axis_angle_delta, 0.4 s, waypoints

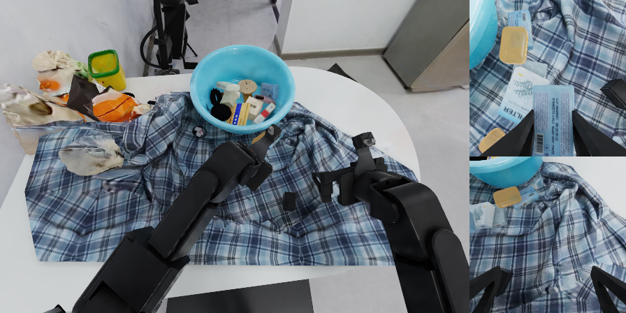R 433 -214 125, 68 19 -71, 27 -96 0, 99. L 462 -34 88, 38 -35 -86, -71 -70 -3, 38. Base. Camera 219 24 568, 50 0 -87, 0 -100 0

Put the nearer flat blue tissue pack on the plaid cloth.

right position: 0.0 0.0 0.0
left position: -1.4 -2.9 -3.1; rotation: -0.10 0.15 -0.98 4.3; gripper: 3.4
base: 0.0 0.0 0.0
